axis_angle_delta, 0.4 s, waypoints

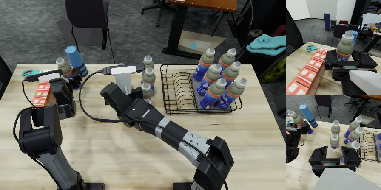R 382 70 221, 78 14 -62, 18 -98 0, 68. L 557 383 147, 96 26 -12, 27 -96 2, 64. Camera -2 -5 848, 50 -2 -86, -1 -100 1

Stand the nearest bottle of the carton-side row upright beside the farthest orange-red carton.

right position: -0.1 -0.1 -0.4; rotation: -0.66 0.73 0.18 0.5
left position: 0.0 1.3 1.4; rotation: 0.51 -0.70 0.49 3.0; gripper: 2.4
